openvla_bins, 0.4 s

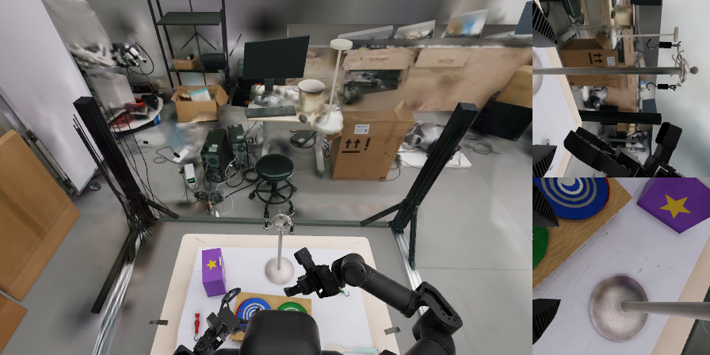R 106 436 1098, -45 41 79, 76 -30 58, 73. L -52 443 1029, 66 -53 53, 75 46 -47, 94. Camera 1256, -1 -71 -71

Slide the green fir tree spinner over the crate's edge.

114 158 138 83 195 114 247 128 128 128 128 128 128 255
